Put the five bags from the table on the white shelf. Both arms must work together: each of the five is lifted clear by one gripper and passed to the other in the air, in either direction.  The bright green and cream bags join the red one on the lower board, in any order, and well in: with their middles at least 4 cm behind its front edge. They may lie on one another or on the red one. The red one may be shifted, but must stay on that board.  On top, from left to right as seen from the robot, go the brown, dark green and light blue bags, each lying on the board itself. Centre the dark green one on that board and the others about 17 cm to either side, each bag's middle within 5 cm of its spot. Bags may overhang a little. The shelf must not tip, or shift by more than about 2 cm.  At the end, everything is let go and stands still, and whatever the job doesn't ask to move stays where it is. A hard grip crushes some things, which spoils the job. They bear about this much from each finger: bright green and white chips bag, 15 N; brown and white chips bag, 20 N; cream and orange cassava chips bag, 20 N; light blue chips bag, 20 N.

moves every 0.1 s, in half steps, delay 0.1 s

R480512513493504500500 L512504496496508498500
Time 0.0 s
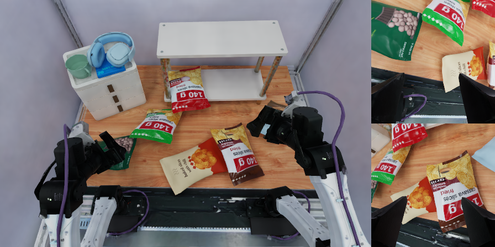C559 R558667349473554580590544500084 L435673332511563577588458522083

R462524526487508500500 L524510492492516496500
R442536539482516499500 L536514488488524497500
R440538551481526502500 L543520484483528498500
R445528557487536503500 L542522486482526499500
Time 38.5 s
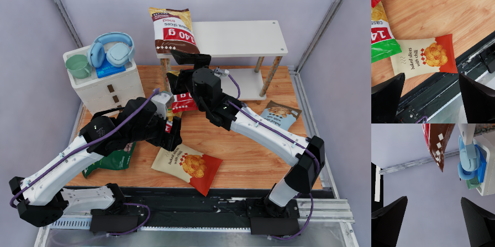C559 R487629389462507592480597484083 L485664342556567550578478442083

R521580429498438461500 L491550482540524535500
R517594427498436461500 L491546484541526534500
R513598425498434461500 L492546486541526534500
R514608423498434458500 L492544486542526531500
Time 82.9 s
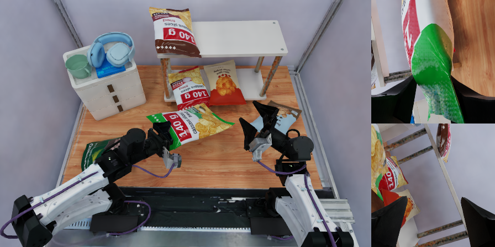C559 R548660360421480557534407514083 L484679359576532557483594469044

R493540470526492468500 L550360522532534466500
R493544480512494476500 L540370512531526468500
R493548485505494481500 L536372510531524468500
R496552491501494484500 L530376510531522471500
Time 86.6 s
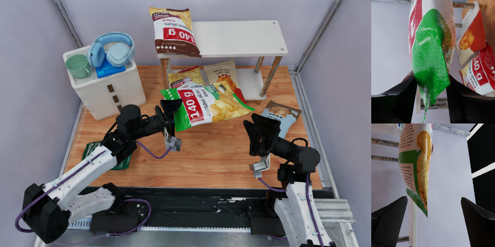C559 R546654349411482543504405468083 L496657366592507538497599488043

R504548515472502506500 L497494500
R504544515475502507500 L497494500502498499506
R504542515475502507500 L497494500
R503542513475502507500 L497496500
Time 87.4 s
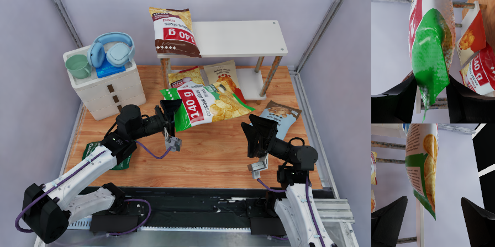C559 R544657349411484543506403475083 L496657366592507538497599488042

R492538539472522506500 L497496500
R496530538477524503500
R504522532481522502500
R502520529483520501500
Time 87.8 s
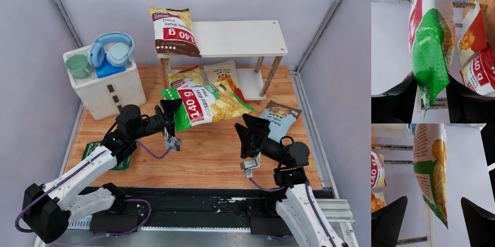C559 R540660352414485548507402482083 L496657366592507538498599488042

R501520527483520501500
R494520525483518501500
R497518522484514499500 L498504501
R503518520486514498500 L501506502
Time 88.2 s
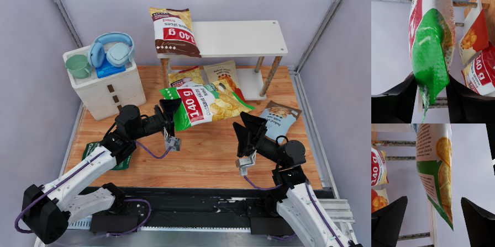C559 R539661353416485553508401485083 L496656366592506539498599489042

R508520517488510497500 L501506502
R505518514489508499500 L500506500
R503516510490506497500 L500506500
R502516509492504499500 L500506500
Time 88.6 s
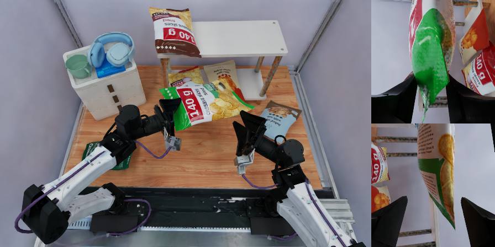C559 R539661355418486556507401486083 L495656366592506540498599489042

R500516507490504497500 L500506500
R500516507490502497500 L500506500
R500516507492502499500 L502506499
R499514506492502499500 L502506499
R498514504492502499500 L500506500
R499514506492502499500 L500506500
R499514506492502499500 L500506500
R499514506492502499500 L500506500
R499514506492502499500 L500506500
R499514506492502499500 L500506500
R499514506492502499500 L502506499
R499514506492502499500 L500506500
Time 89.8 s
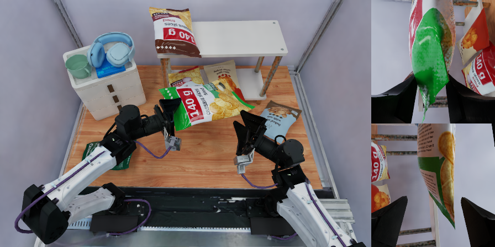C559 R540661355419486557507401486083 L495656366592506540498599489042

R498512504492502499500 L500506500498502501505
R500508503 L500506500
R501504502 L502506499
L503506498
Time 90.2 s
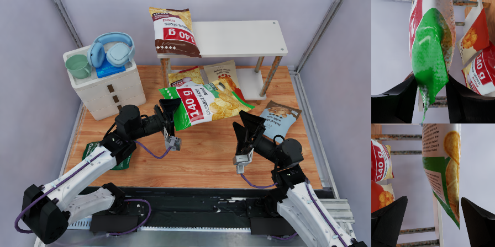C559 R539663356419489558506401490083 L495656366592506540498599489042

L502506499
L502506499
L503506498
L503506498
R495488506502496499500 L502504499
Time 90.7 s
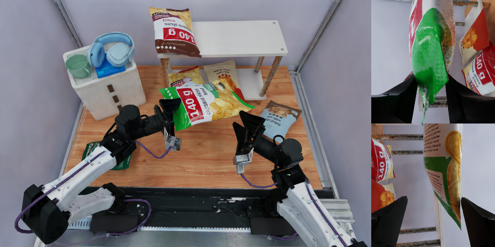C559 R539663356419489558506401490083 L495656366592506540498599489041

R489478516504494499500
R474478525504492499500
R461482528504494499500
R455482524507494500500
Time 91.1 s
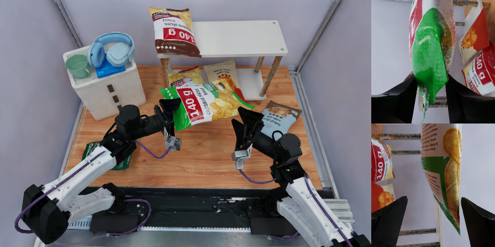C559 R538662359419491558505400492083 L495656366592506540498599489041

R458476517511496501500
R474478515511500501500
R483478513510504503500 L503502498
R483480511508502501500 L503502498
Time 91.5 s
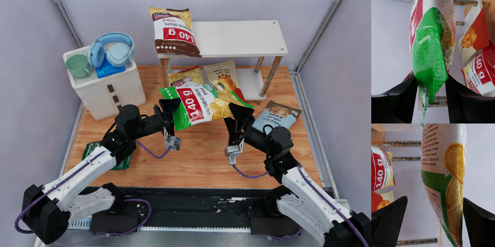C559 R531662363417492556505400493083 L495656367592506540498599489041

R483482508507502502500 L505500496
R486482508507502502500
R486484508507502502500
R486484508508500501500
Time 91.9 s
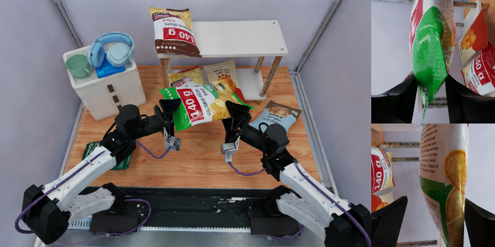C559 R529662365418492556505400493083 L495656366592506539498599489041

R484484509508500501500
R489484506508500501500
R493484500508500501500
R496484495507498502500
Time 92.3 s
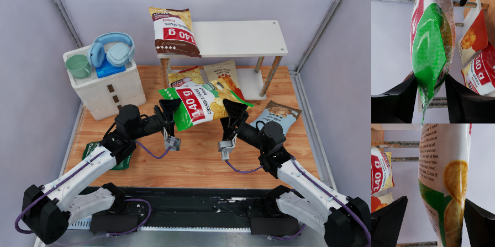C559 R527662366418493557504400493083 L495656366592506539498599489041

R496484495508498504500
R496484495508498504500
R496484495507498502495
R496486495507498502495
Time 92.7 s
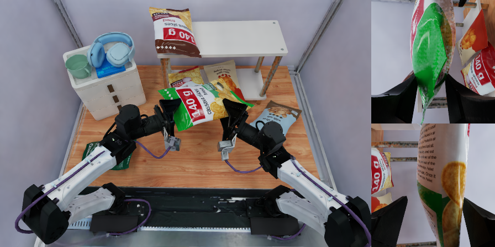C559 R527661366418492557504400493083 L495656366592506539498599489041

R496488495507498502490
R496488495507498502490
R496488495507498502490
R496490495506498501490
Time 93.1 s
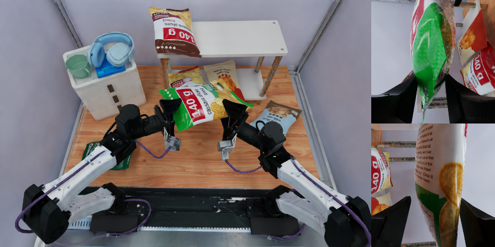C559 R527661366418492557505400492070 L495656366592507539498599488041

R496490495506498501490 L498496501
R498492497504498502490 L498496501
R498494497503498500490 L500494500
R496496495503498500490 L500494500
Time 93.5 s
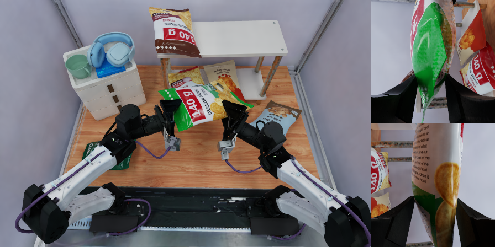C559 R527660366418491557505401491060 L496657366592507538497599488041

R498494497503498500490 L500494500
R498496497503498500490 L498496501
R498496497503498500490 L500496500
R498496497503498500495 L500496500
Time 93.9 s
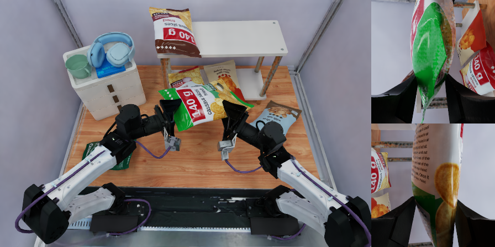C559 R527660366418491557505401491055 L496657366592507538497599488041

R498496497503498500495 L500496500
R498496497503498500495 L500496500
R498496497503498500505 L498496501
R498496497 L498496501
R498496497 L498496501
R498496497 L500496500
R498496497
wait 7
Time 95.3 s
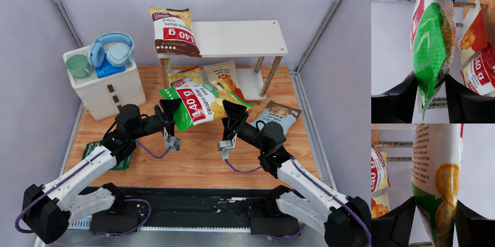C559 R527660366418490557505401490054 L496656366592507538497599489041

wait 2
L500500500499498498540
L500500500499498498540
L498504501497498500531
R504500502 L497516502495496504500
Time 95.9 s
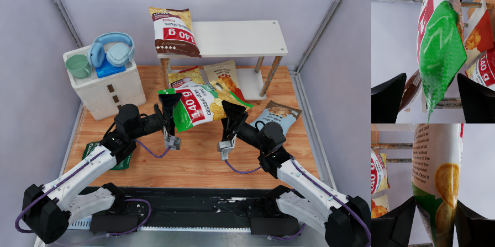C559 R526660366418490556505401490054 L496653366592503539500600492080

R505500504 L497524502492496506500
R505500504 L497524502492498506500
R505502504 L497526502492496506500
R505502504 L497526502492496506500
R505500504 L471524492492498506500
R505500504 L448524482492496506500
R505502504 L426524469490498507500
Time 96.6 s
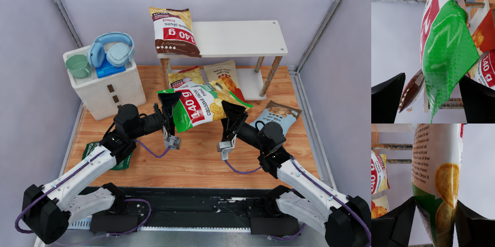C559 R526659366417490555505401489054 L495652366592502539501600493082

R506504505 L413534458490500507500
R506508505 L417554458486502511500
R509508506493512500500 L429586464475498514500
R510508507491522502500 L440604468467492516500
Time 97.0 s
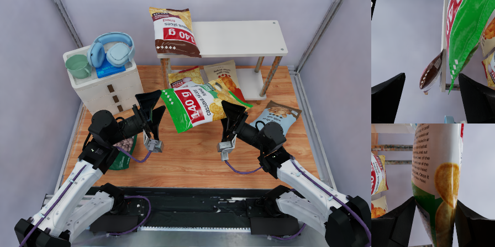C559 R526659365417489555506401489054 L479642360590493543507600503082

R520508507484536502500 L455612477461478512500
R532506506481548505500 L464618490456466508500
R549504508475558504500 L465628504450454503500
R560504512472564506500 L460638520442444504500
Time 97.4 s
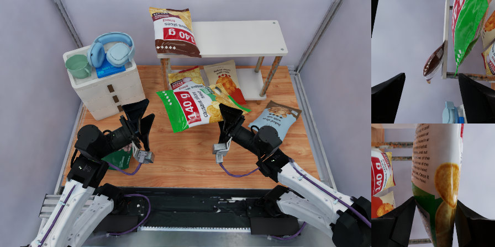C559 R524662363422494563504400495054 L472643353587491548508600503082

R570504512468566507500 L449648529437438503500
R574500508466566511500 L443650531435434504500
R564496509474552509500 L450636530446446509500
R566494505474552512500 L449640526446448511500
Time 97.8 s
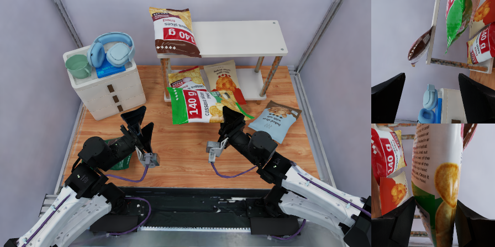C559 R528664362439505579502400508054 L469650352576495564516598488082

R567496499471552515500 L447644520446448511500
R568496493468556517500 L450654510441446512500
R567494489466556521500 L454660500438446515500
R570500492466560521500 L450662498439442519500
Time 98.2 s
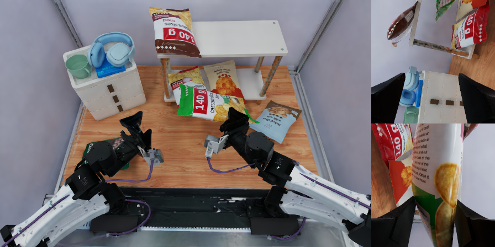C559 R533664361452513587506402518054 L466658353566504575522594475082

R559506498474548515500 L452640504453450524500
R556514497473548513500 L450638500457450526500
R555518496473550513500 L447632493461446528500
R553514497471556515500 L447634483459442529500
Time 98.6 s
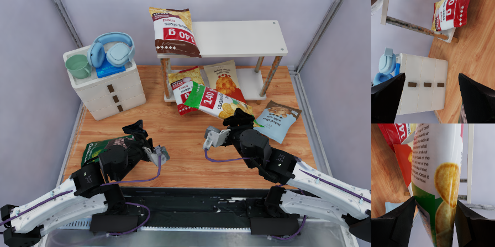C559 R539664360469523592516406529054 L464670352553521582528587460082

R553514500474560515500 L448634475464440535500
R556520505477564513500 L436620476471434537500
R560528509482568506500 L430596478484430538500
R561530514486570501500 L427574480492428536500
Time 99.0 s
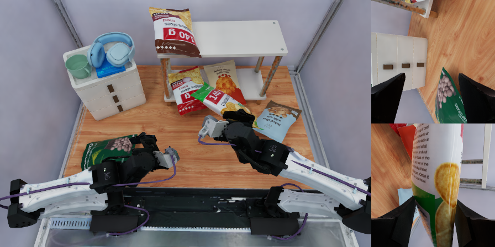C559 R542667361490537592529412538054 L463688348530543585530580449082

R564528524492572496500 L425560484501430537500
R567524532497572492500 L423552486506432538500
R565520546504572489500 L419542489510436540500
R561518554509572486500 L419532489513440540500
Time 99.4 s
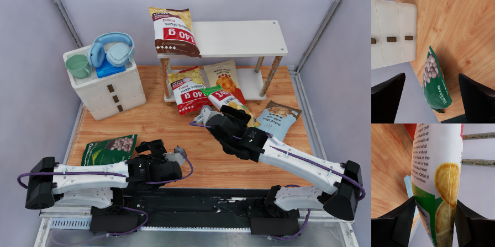C559 R545675365516546588537415538054 L461700346497552585534581452082

R555514566516566485500 L420520491513446540500
R550510572519560485500 L421510492513452540500
R549502568522552486500 L425498494512460539500
R543494573527546492500 L425492494510464540500
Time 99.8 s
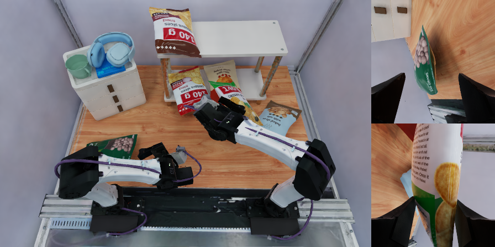C559 R548683376541545580540413529054 L457709344471550581538584461082

R540490578530542497500 L428490492506468541500
R536492583530542500500 L430490491503470543500
R532484561527534499500 L436484491500478540500
R533486563528532501500 L436482489499478541500
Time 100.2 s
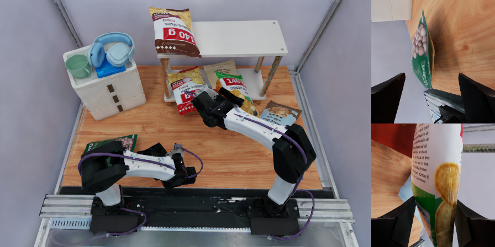C559 R550687387551541575543412518054 L453712344456547577539587470082

R536488560528530501500 L435482484496476544500
R538490576531532504500 L432486484494472548500
R539488561526530501500 L436480486494478545500
R539484558519524498500 L433480481492472549500
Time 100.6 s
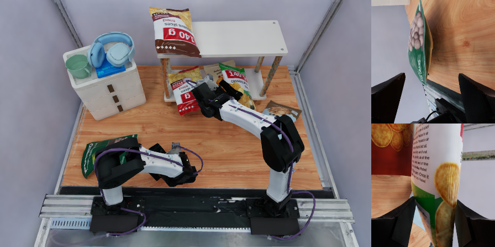C559 R551690400557538573550413506054 L450717343443544569538589475082

R537476555516518495500 L432478477490468550500
R532470546514516495500 L436476479490472550500
R537474545510514493500 L437472477489478549500
R535480539506512491500 L445460477488484544500
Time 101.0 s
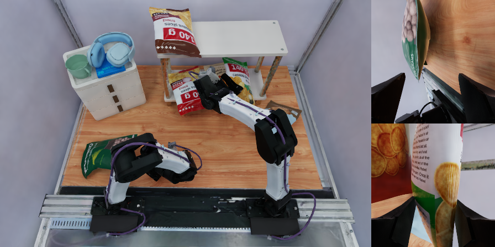C559 R553691409560535572552415499054 L446721341430540559535591479082

R532482538504510489500 L450456480489486541500
R528484534503508490500 L451456482487488543500
R527484525501508492500 L452452484487492543500
R525484519502508493500 L455448487486496541500
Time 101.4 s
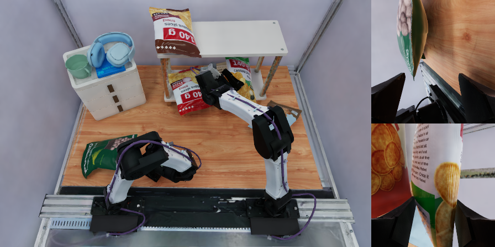C559 R555691414561533572550414497054 L444723340424539553535592482082

R523482517504508495500 L457444490488500540500
R525484519502508496500 L458444492488500540500
R525486519501508494500 L460444490488502540500
R527488519501508494500 L460444490488502540500
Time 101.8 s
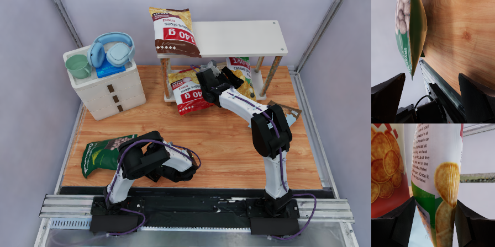C559 R555691417561533572550414497054 L444724339423539551534592482082

R525488513501508494500 L460442490488502540500
R523488507501508494500 L460442490486502538500
R521486504502508496500 L460442490486502538500
R521484501502508496500 L460444490486502538500
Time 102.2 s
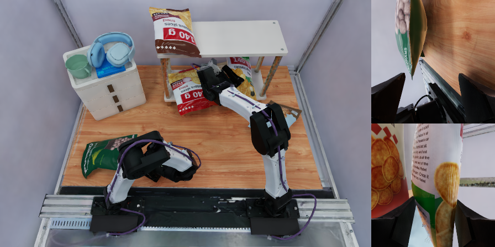C559 R556691419561533572550413497054 L444724339423539551535592482082

R521484501502508496500 L458442492488504540500
R523484500502508496500 L458442492488504540500
R523486500502508496500 L460442493488504540500
R523486500502508496500 L460442493488504540500
R523486500501508494500 L460442493488504540500
R523486500501508494500 L458442492488504540500
R524486499502508493500 L460442493488504540500
R524486499504508495500 L461444492486504538500
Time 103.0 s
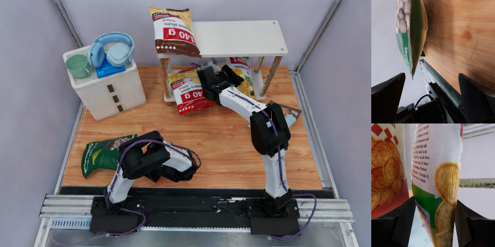C559 R556691420561533572550414498054 L444723339423538551534592482082

R523486497502508496500 L462448494488504537500
R525488496501510494500 L462448494488504537500
R525490496501510494500 L462448494488504537500
R525490496501510494500 L462448494488504537500
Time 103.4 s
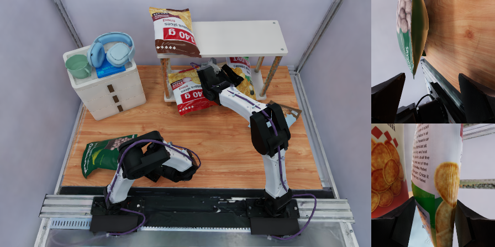C559 R556691420560533573550414497054 L443723339423538551533592482082

R525490496501510494500 L462448494488504537500
R525490496501510494500 L462448494488504537500
R526490495501510494500 L465450494488504534500
R524490495501508494500 L469454496490504530500
R518490494501508494500 L476460495491502524500
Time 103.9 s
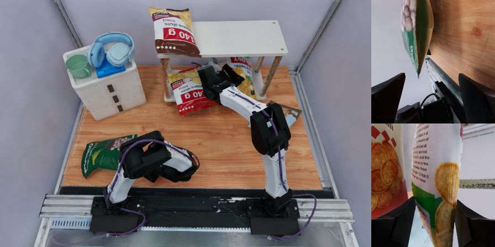C559 R557691420561533572550414497054 L442721339421534550528594480082

R512490493501506494500 L479466496493502520500
R510490493501506494500 L481468495493502520500
R510490493501506494500 L482468496495502519500
R510490493501506494500 L482468496493502518500
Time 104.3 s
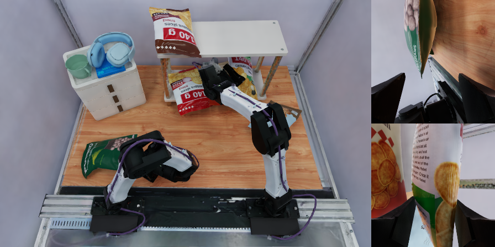C559 R557691421561533572550414496054 L441721339420533550526594480082

R510490493501506494500 L482470496493502518500
R510490493501506494500 L482470496493502518500
R510490493499506496500 L482470496493502518500
R508492494 L482470496493502518500
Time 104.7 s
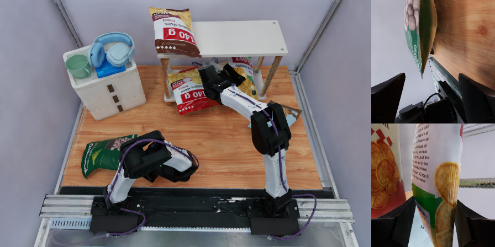C559 R558690420562532571549413496054 L441720339420533550526594480082

R505494496 L482470496493502518500
R505498496 L485472497495502516500
R503500498 L489476496495502514500
R504500499 L493484498496502508500
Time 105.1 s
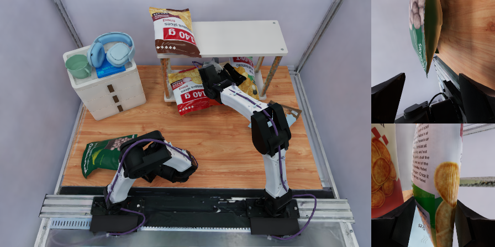C559 R558689420563532571548413496054 L440718338419530550521595478082

L496490498
L496492498
L499492498
L499492498
R507510502 L488496504
R509518506 L479498509
R516532511501502502500 L463504518498504501500
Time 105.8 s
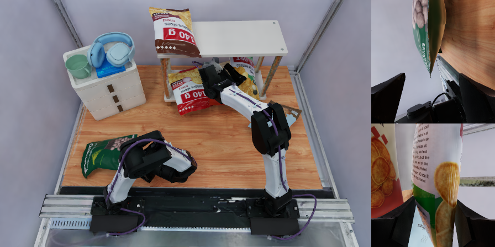C559 R559689420564532570548412496054 L438717338418528550519596477082

R519544515501502504500 L457512526500506497500
R517548515 L457518533501506492500
R514552512 L462520539504506489500
R505546506 L466522544504506489500
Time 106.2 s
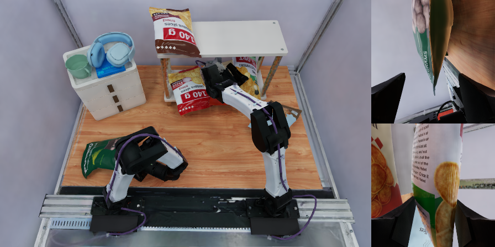C559 R562692422566531569549413493054 L429718341416526548515596475082

R500536503497496502500 L467524546504508489500
R496526501497494502529 L472522542506508491500
R494522499497494502529 L479520541506510491500
R494524499495494504523 L486516541507510492500
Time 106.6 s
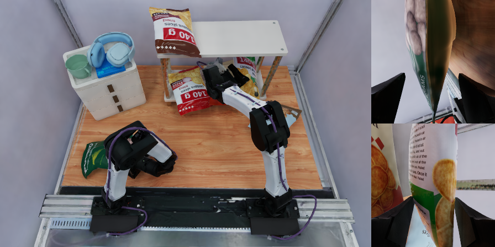C559 R563694423566531569549413492071 L421721345416527547516595474082

R498524497493494500500 L486514538507510492500
R496526495493494500500 L491512537507508492500
R496526495493494500500 L494510535508508491500
R484524482491494502500 L505506529510508493500
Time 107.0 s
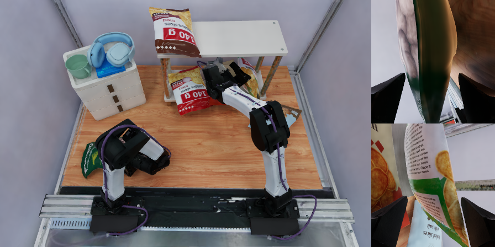C559 R562694423566530569550414491083 L417723348417528548517595473082

R473522468490494503500 L508506524508506494500
R453520445488494504500 L512504519508506494500
R440518428488496504500 L512506516508504494500
R445512434491496504500 L511506514508502491500
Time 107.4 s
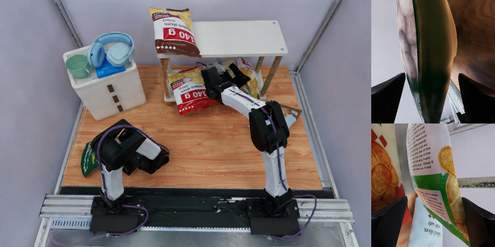C559 R562695422566531568550414491083 L416723349418528549516595473082

R444502430494496505500 L510506513508502491500
R448494429496498505500 L510506513508502491500
R460488438 L510508513508502491500
R459478440 L510508513508502491500
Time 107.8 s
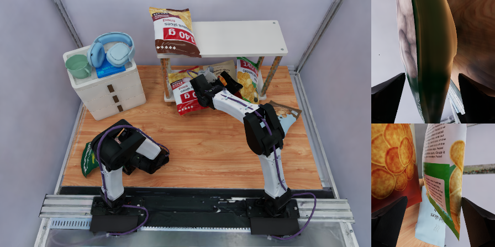C559 R552698412566533568549413496083 L416723349418528550515595473082

R466470446502498506500 L511508511508502491500
R473468448 L511508511508502491500
R476470453 L511508511508502491500
R482472461 L511508511508502491500
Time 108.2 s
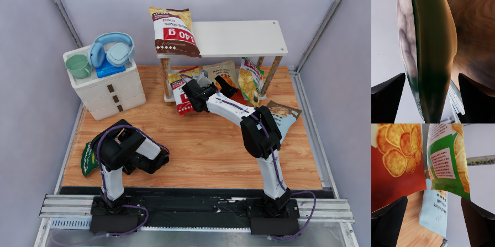C559 R546697407565534568549413496083 L416723350418528550515595473082

R486472465 L511508511508502491500
R490478467 L511508511508502491500
R490478467 L510508510508500491500
R488480469 L509506508507500492500
